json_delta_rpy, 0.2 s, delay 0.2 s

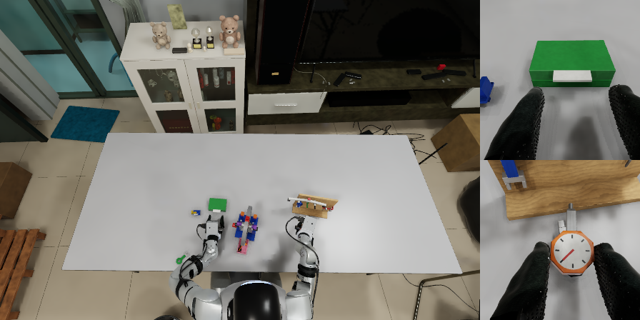R 316 -266 48, 69 -30 -66, -38 -92 2, 31. L 361 148 35, 96 -7 -26, -7 -100 0, 47. Camera 28 42 1169, 49 -1 -87, -1 -100 0

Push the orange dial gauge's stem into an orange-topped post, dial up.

{"right": {"position": {"x": 1.0, "y": 13.0, "z": 0.6}, "rotation": {"roll": -0.1, "pitch": 0.2, "yaw": 7.9}, "grip": 0.00}, "left": {"grip": 0.62}}
